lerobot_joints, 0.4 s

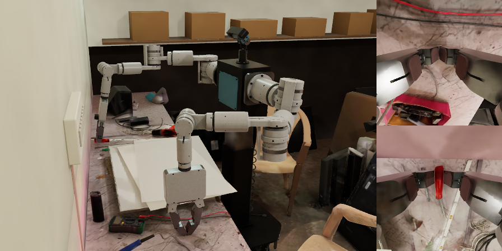R joints -1 67 7 -30 81 81 14, 735 -468 29, 20 -4 -98, -16 -99 0, 22. L joints -6 43 8 -76 -95 88 68, 553 562 4, -1 0 -100, -99 14 1, 15. Torso joints 169. Base. Camera 976 1634 876, -35 -87 -34, -93 38 0
{"right_j1.pos": -0.7, "right_j2.pos": 66.7, "right_j3.pos": 7.2, "right_j4.pos": -29.9, "right_j5.pos": 80.6, "right_j6.pos": 81.4, "right_j7.pos": 13.8, "right_grip.pos": 22, "left_j1.pos": -5.9, "left_j2.pos": 43.2, "left_j3.pos": 8.0, "left_j4.pos": -75.7, "left_j5.pos": -95.1, "left_j6.pos": 88.0, "left_j7.pos": 67.6, "left_grip.pos": 15, "t1.pos": 169.2, "forward.pos": 0.0, "left.pos": 0.0, "turn_left.pos": 0.0}

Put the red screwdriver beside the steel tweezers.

{"right_j1.pos": -1.1, "right_j2.pos": 66.8, "right_j3.pos": 7.2, "right_j4.pos": -29.8, "right_j5.pos": 80.6, "right_j6.pos": 80.9, "right_j7.pos": 13.8, "right_grip.pos": 21, "left_j1.pos": -5.9, "left_j2.pos": 43.2, "left_j3.pos": 8.0, "left_j4.pos": -75.7, "left_j5.pos": -95.1, "left_j6.pos": 88.0, "left_j7.pos": 67.6, "left_grip.pos": 15, "t1.pos": 169.2, "forward.pos": 0.0, "left.pos": 0.0, "turn_left.pos": 0.0}
